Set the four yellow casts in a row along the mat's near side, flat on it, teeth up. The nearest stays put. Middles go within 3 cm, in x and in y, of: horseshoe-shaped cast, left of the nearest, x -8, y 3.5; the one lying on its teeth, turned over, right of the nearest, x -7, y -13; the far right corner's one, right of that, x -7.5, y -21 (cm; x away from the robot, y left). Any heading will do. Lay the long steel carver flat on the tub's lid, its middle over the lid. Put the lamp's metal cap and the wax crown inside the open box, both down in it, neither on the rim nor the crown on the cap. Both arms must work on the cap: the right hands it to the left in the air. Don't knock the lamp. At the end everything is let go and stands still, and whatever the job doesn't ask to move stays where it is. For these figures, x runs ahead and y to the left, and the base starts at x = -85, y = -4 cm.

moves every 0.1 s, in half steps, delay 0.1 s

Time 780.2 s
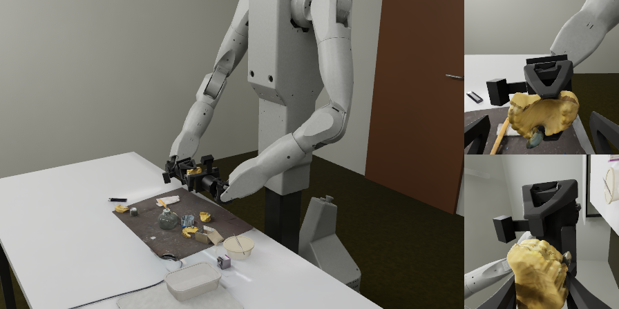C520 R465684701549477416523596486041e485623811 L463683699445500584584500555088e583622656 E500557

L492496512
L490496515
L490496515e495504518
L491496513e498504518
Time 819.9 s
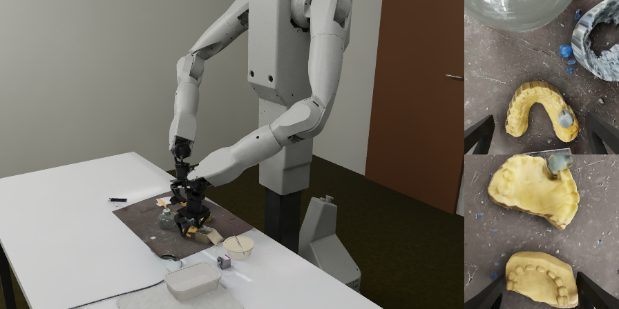C520 R453724716511596475410500457061e456604814 L462724654486598511565500576080e564616650 E500557

L504500498
L502500497
L502500497
hold
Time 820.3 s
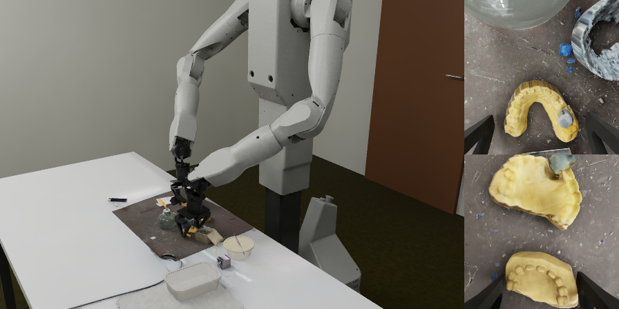C520 R453724716511596475410500457061e456604814 L463724653486598511565500576080e564616650 E500557

L500496500
L500496500
hold
hold
L500496500
L500496500
L500496500
L499496502
L499496502
L500496500
hold
L499496502
L499496502
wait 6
R499498502500500500514 L500498500501502498465
R500498500500500500514 L500496500501502498465
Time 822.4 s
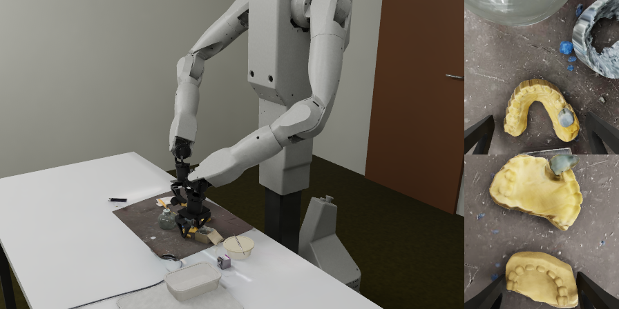C520 R453724716511596475410500457062e457604814 L463724653486598511565500576068e564616650 E500557

R500498500500500500512 L500496500500500500478
R498496499 L503500499500500500483
R499494497 L501498498500500500483
R498496499 L498496496500500500483
